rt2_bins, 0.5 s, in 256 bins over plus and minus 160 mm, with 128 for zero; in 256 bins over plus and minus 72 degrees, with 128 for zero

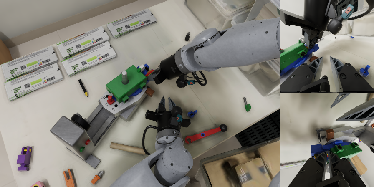R 475 -197 110, 39 55 -74, -46 81 37, 0. L 385 -215 85, 83 -44 -33, -53 -80 -28, 18. Camera 117 23 809, 41 -21 -89, -47 -89 0

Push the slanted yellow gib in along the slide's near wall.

0 122 118 132 128 128 128 250 128 128 128 128 128 128 197
